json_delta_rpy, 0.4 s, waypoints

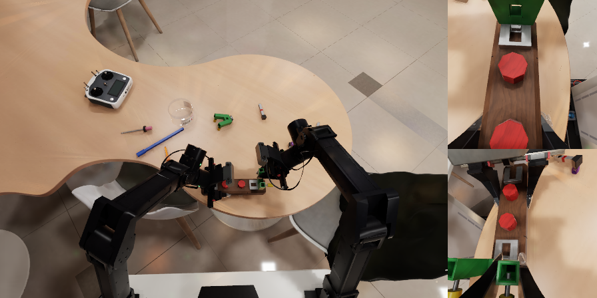R 365 -120 110, -15 71 -69, 97 -2 -23, 16. L 347 -7 45, -2 -71 -71, -100 2 0, 52. Camera 48 6 877, 48 -1 -88, -3 -100 -1

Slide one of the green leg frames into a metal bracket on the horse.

{"right": {"position": {"x": -0.1, "y": 15.3, "z": 0.0}, "rotation": {"roll": 0.4, "pitch": 0.3, "yaw": 0.0}, "grip": 0.01}, "left": {"position": {"x": -0.2, "y": 0.0, "z": 0.0}, "grip": 0.46}}
